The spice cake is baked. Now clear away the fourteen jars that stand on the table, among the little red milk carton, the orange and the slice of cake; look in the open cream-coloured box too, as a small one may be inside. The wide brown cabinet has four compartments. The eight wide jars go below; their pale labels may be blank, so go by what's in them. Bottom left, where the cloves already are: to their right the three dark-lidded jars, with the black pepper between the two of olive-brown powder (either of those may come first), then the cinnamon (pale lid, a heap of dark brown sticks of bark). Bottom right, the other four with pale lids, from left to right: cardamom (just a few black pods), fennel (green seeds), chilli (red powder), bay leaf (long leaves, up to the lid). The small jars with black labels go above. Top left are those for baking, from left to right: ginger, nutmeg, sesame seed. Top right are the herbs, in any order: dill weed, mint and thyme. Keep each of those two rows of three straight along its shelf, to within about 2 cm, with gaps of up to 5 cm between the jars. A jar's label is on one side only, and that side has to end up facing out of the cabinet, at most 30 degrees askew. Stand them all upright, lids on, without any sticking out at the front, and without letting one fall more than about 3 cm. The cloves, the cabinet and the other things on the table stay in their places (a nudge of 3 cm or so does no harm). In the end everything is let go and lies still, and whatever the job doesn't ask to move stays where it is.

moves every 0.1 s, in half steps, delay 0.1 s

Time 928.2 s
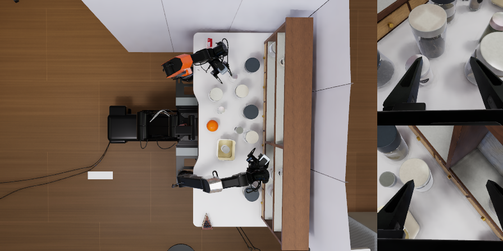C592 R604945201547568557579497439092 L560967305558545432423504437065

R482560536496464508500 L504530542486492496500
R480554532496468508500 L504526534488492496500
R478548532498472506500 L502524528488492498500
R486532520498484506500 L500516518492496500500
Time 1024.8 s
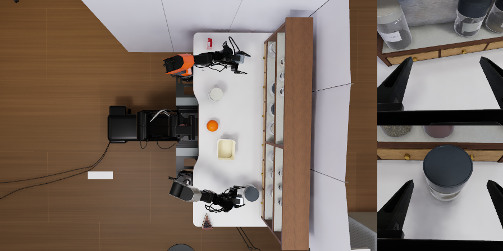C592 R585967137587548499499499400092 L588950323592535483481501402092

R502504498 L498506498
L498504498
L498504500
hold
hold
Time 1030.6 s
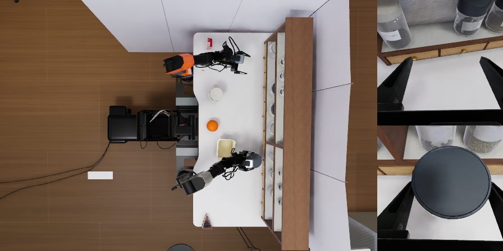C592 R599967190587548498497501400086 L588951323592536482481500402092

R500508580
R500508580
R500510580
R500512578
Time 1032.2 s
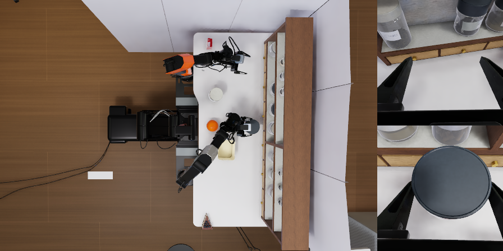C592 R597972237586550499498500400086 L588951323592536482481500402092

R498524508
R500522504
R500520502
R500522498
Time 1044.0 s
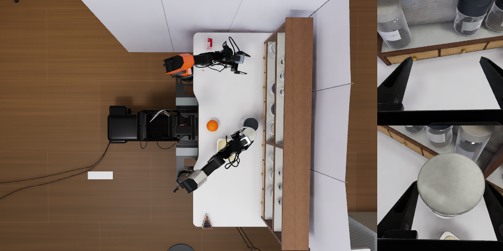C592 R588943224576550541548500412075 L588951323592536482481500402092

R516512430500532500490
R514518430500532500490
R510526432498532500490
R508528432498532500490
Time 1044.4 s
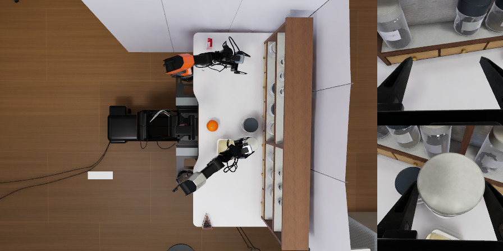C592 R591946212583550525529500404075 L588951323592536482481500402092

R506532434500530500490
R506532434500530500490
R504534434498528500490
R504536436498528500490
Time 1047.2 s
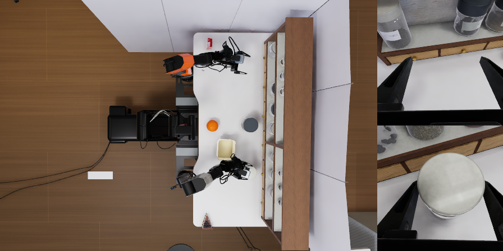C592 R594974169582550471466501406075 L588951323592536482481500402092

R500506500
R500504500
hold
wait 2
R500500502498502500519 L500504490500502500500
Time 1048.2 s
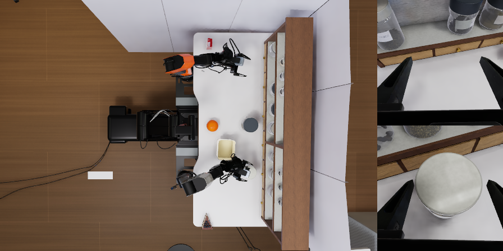C592 R593974169580551469465499406092 L588953316590536475473500404092

R476448510502498498500 L504532432502526504500
R480454508502488498500 L502532430500526504500
R484464504502478498500 L502532430500526504500
R484476494502472500500 L502532430502528502500
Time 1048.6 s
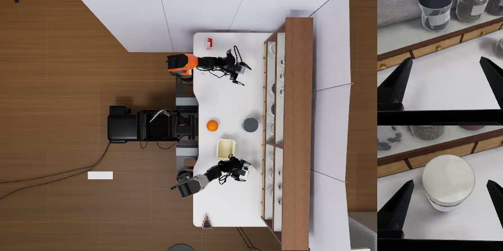C592 R590968171583551477474499403092 L588958303583538460457500410092

R484480484502470500500 L502532430502528502500
R486484480502470496500 L502534432500526502500
R486488480502472494500 L502534430500526502500
R486494478502472494500 L500534430500526502500
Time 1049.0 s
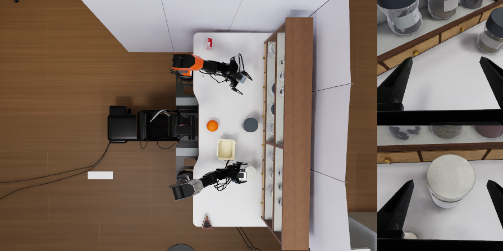C592 R588966170586551498499499400092 L588964290574539446441501419092

R488496478502470494500 L500532430500526502500
R488498476502472492500 L500532432500526500500
R490500476504472492500 L502532432500528500500
R490504478504472492500 L500534432500526500500
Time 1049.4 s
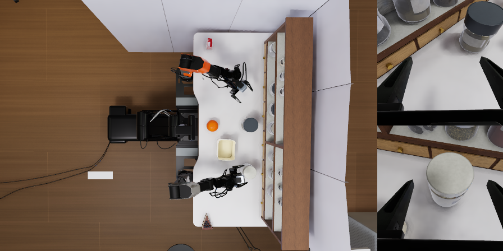C592 R586966169586547521525500403092 L588970276563539433427500432092

R492506476504474490500 L502532432500524500500
R494510476504474492500 L500528436498524500500
R498516476504474492500 L502524442498522498500
R500520476506474492500 L504520450498518498500
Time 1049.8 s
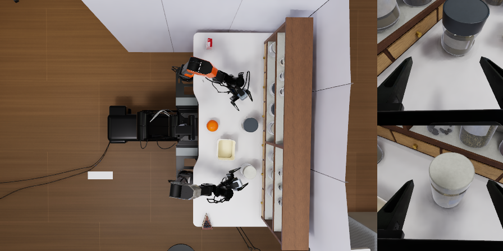C592 R584965167582538542547498412092 L588975264552538423417500444092

R500524476508474494500 L502516456498516498500
R504522480506488498500 L502510474498510498500
R504522480508488498500 L502508478498508498500
R500518488510478494500 L502508476500508498500
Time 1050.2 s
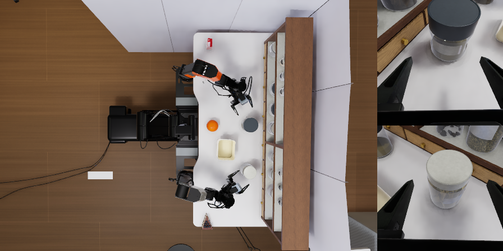C592 R584968164576531557561497420092 L588978259546537419413500451092

R504520484506486498500 L502506480500506500500
R504520486506490498500 L502504482498506500500
R502514490508486496500 L502504484498506498500
R502514488508488498500 L502506484
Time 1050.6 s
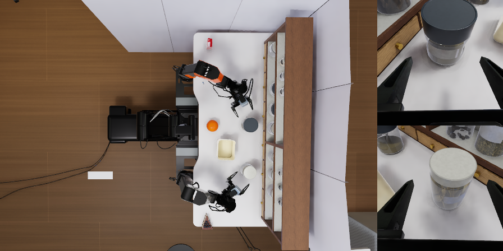C592 R583970163571526566568498427092 L588979256543537417411500454092

R502516488508490498500 L500506484500506500500
R502514490508488496500 L500506482500506500500
R504514492506492500500 L502504488
R504512492 L500504490500504500500
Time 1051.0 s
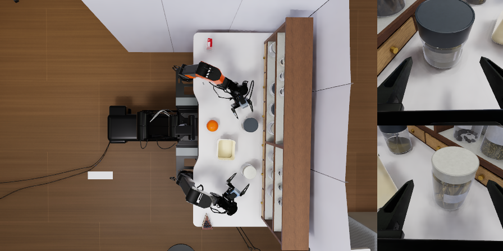C592 R583971162565520573575498434092 L588980253540536416410500457092

R502506496502498500500 L502502490
L502502492
L500500496
L500500498
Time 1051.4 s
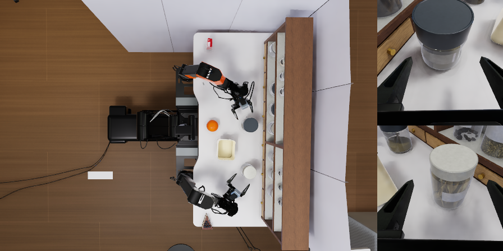C592 R584972161564520574575499434092 L588980252539536416409500458092

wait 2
R508508500498492502500 L506504490
R514516502496484504500 L512510482
R524524508498484506500 L516516476
R528528514498484508500 L518518470498502500500
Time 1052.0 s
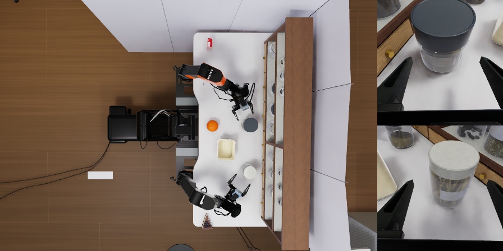C592 R586975160559522578580497440092 L590982249539537416409500458092

R532540530496484508500 L522526458
R538546542498484508500 L526536448
R534544546498490506500 L524534450
R528538542500494506500 L520530458
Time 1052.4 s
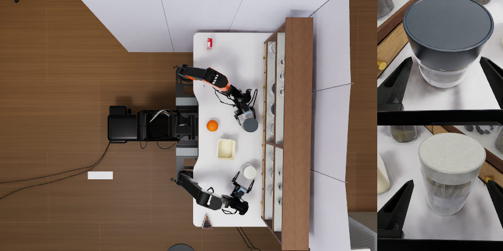C592 R591980165552525582585498447092 L594987242538536415409500459092

R516526532 L514516474
R506520522 L506510484
R502512512500500502494 L504502494
R500506506500500502494 L502500496
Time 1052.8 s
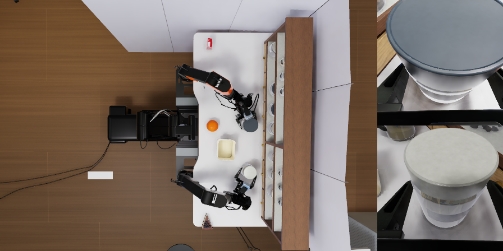C592 R595984170550525583586499449091 L596990237538536415409500459092

R500504504500500502474 L502500498500498498478
R500502504500500500476 L502498500500498498478
R500490504500500500486 L500492500500500500488
R500478504500500502486 L500484500500500500490
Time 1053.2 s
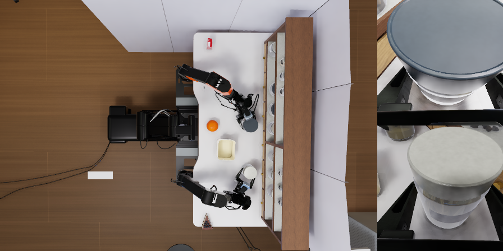C592 R595984170550525583586499449079 L596990237539536415409501459081

R500464498500504502486 L500472502500500500490
R502452490498506498490 L500458502498498498490
R502454484498508494490 L504458506
R502464482498510496490 L504466510498494496490
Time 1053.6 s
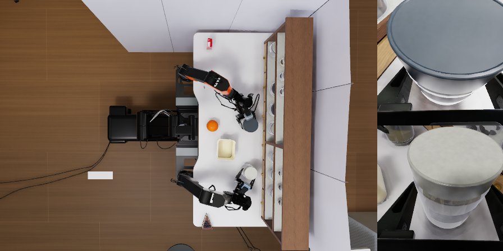C592 R594979170551526582584502447079 L596986237539537415409500458081

R500478486498508496490 L504480508
R500488494 L502486504
R500492498 L500492502
R500494498 L500492500
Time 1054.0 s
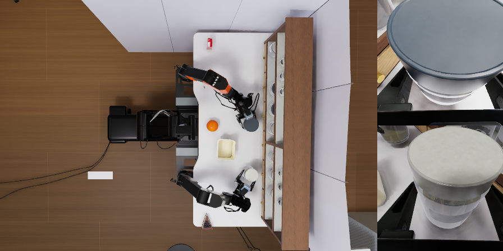C592 R595977168554526580583500444079 L596985238540537416410500456081

R500494498 L502490500
R500494498 L502492500
R500496498 L502494500
L502496500
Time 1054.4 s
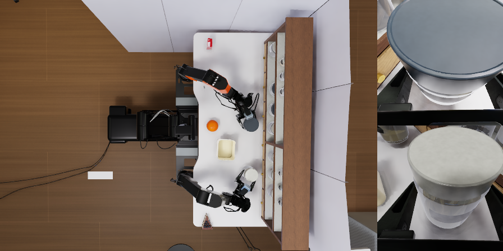C592 R595976168554526580583500444079 L596984238541537416410500456081

L502496500
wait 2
R502498494500504500490 L502496510500496500490
R502494488500508500490 L502492520500492500490
R500488472500516500490 L502488544500482500490
R500482460500524500490 L502486562500474500490
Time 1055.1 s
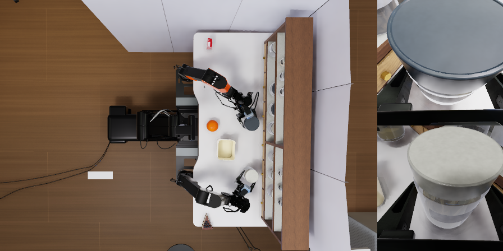C592 R595975165559526576579501439079 L597982242546536419413501451081

R500478450498528498490 L500486570500470500490
R500476446498530496490 L498484572500468500490
R500474444498532498490 L498486574500468502490
R498474444498532498490 L498486574500470502490
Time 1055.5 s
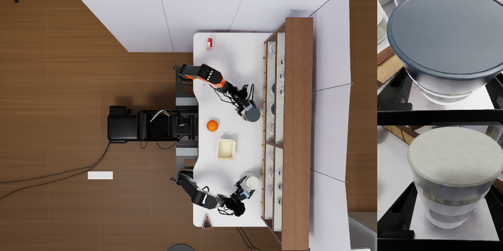C592 R596972156572527564566501425079 L598979254562536430425500434081

R498472446498532496490 L500484574502468500490
R498474446498532496490 L498484572502468500490
R498474446500532498490 L496486572500470502490
R500474446500532498490 L498488574500470502490
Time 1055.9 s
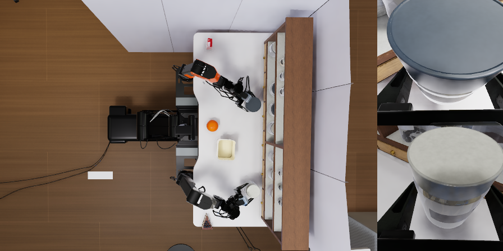C592 R596968145585527545546500411079 L598975269576535446442501419081

R500474448498532498490 L498488574502468502490
R500476448498530498490 L498488574502468502490
R502476448498530498490 L498488572500468502490
R504476446498532498490 L498488574500468502490
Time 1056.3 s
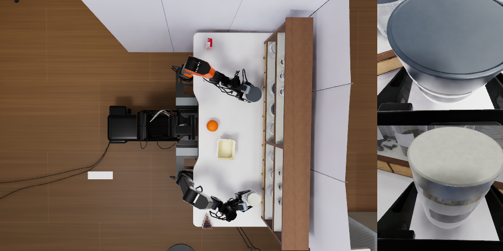C592 R596964134593527524525501403079 L599971284587535464462500408081

R506478448498532498490 L498488572502468502490
R510476448498530498490 L500488574502468502490
R522480454498526498490 L502488572500468502490
R530484456500524498490 L506486574500468502490
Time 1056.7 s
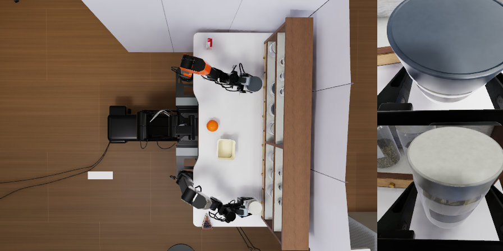C592 R598960121596526499499500400079 L599968300593536488488500401081

R544496470500516500490 L510486572500468502490
R554510482500510502490 L516486572500468500490
R562518496 L530492562500472500490
R566524504 L542498556500476502490
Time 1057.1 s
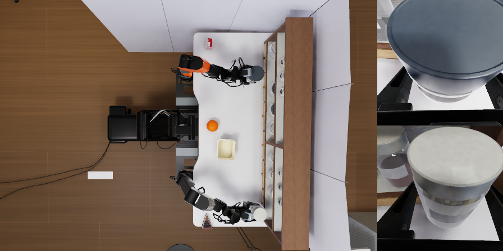C592 R605958115596525488488499401079 L602964313593535506507500400081

R566526504 L558512536502486504490
R564526502 L568518522502492502490
R558524502 L572522510
R554524502 L574522506
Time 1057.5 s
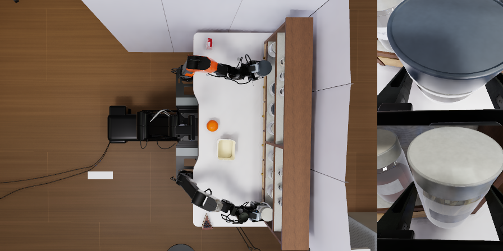C592 R616960114596525489488499401079 L613965319592535515516500401081

R546522504 L568522504
R542522504 L564518506
R526516506 L538512504
R524514506 L530512504
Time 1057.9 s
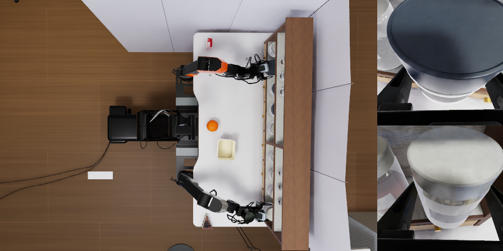C592 R623963114596525489489499401079 L625968320592535516517500401081

R526514504 L532514502
R522510504 L526514502
R520510506 L522516502
R520510506 L524512502
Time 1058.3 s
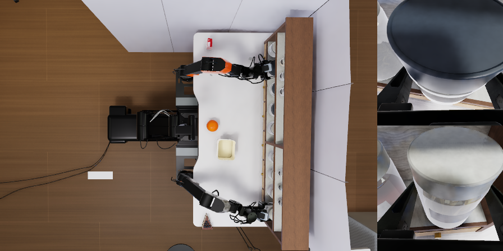C592 R627963114596525489489500401079 L630970321592535516517500401081

R516508506 L520510502
R514510506 L516512502
R514510504 L514512502
R514510506 L514512502
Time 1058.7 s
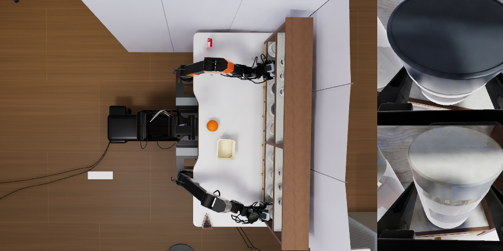C592 R629964114596525489489500401079 L634970321592535516517500401081

R512512506 L512514502
R512514506 L512518502
R510510506 L508514502
R508508506 L504512500
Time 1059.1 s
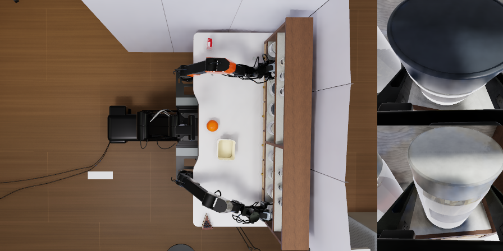C592 R630966113596526489489500401079 L636972321592536516517500401081

R508508506 L504510500
R506504506 L502510500
R506504506 L502510500
R504504506 L500506500
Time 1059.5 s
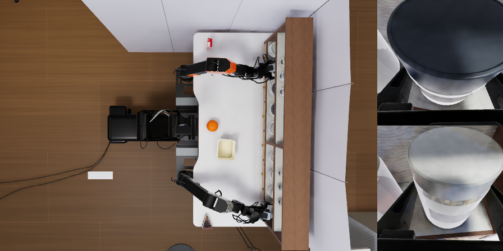C592 R631966113596526489489500401079 L637972321592535516517500401081

R504504506 L500506500
R504502506 L500506500
R504504506 L500506500
R502502502 L500506500
L500506500
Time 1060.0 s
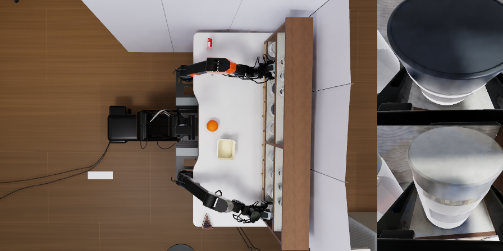C592 R631967114596526489489500401079 L637972321592535516517500401081

L500504500
hold
L500502500500502502514
L500502500500502502513
L490500500500500502509
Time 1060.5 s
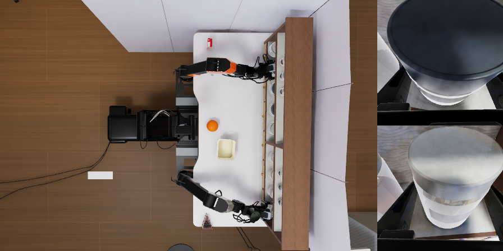C592 R631967114596526489489500401079 L637972321593535515516500401091

L480500496
L462494492
L448490490
L436482488
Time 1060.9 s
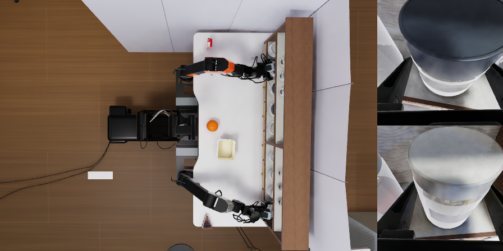C592 R631967114596526489489500401079 L631971321592536516517501401092

L430478490
L430474494
L430472496
L430472500
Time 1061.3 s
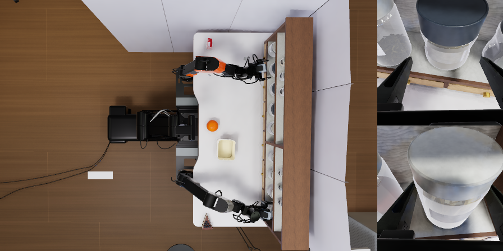C592 R631967114596526489489500401079 L618965320592535516516501401092

L430472502
L432470502
L432470502
L438472502
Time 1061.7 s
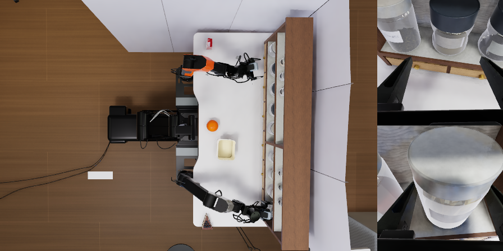C592 R631967114596526489489500401079 L607960321592535515516501401092

L442476502
L452482502
L458484500
L474492500
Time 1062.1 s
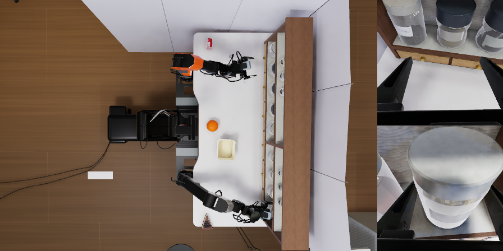C592 R631967114596526489489500401079 L597954322592535515516501401092

L478494500
L476496500
L480496500
L484496498
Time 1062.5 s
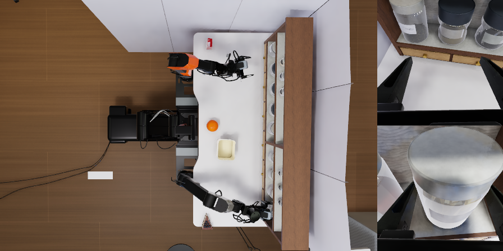C592 R631967114596526489489500401079 L593952322592535515516501401092

L484500498
L484498498
L484496500
L484498500
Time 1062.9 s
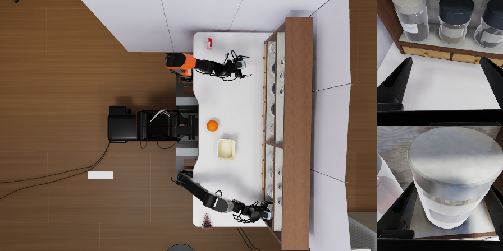C592 R631967114596526489489500401079 L590951322592535515516501401092

L490498500
L492500498
L492502498
L492500498
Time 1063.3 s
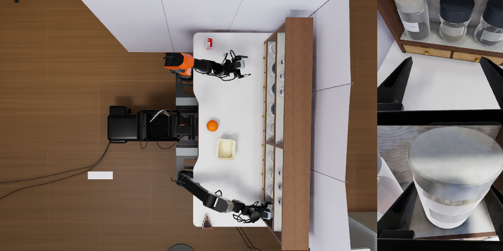C592 R631967114596526489489500401079 L588951322592535515516501401092

L494502500
L496504498
L498502498
hold
R500500500500498500514 L498504498
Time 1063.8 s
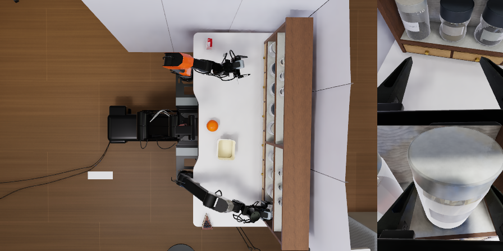C592 R631967114596526489489500401079 L588950322592536515516501401092

R500500500500498500510
R490498502500500500506
R480498504
R458494506
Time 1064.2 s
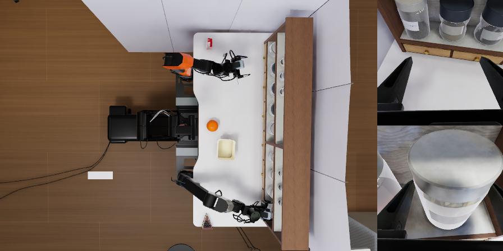C592 R630967115596526490490500401088 L588951322592536515516500401092

R440484508
R428474504
R424466500
R424460498
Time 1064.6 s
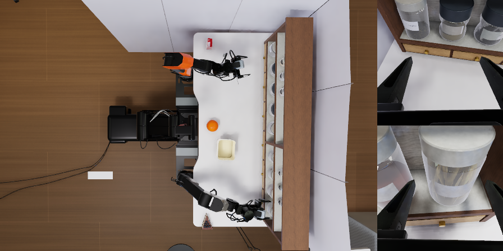C592 R619966116596527491490500400088 L588951322592536515516500401092

R424456498
R424456498
R424456498
R428458496
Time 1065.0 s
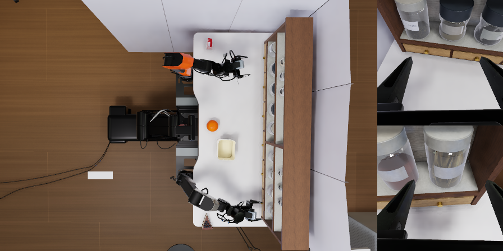C592 R607960116596526491490500400088 L588951322592536515516500401092

R434460496
R442466496
R450470498
R468480498
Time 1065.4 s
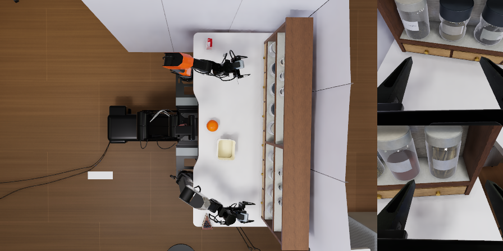C592 R596955116596526491490500400088 L588951322592536515516500401092

R474484500
R474488500
R478490500
R480488498
